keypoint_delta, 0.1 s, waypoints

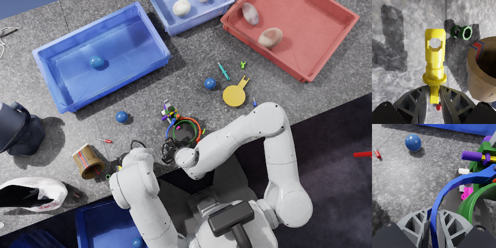R -73 1096 183, -41 79 46, 75 0 66, 8. L -317 1193 118, -53 84 11, -84 -51 -21, 11. Camera 1257, 0 97 24, 100 0 0

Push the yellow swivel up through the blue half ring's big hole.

R500500500507500506495500496 L516475500507505502489495498
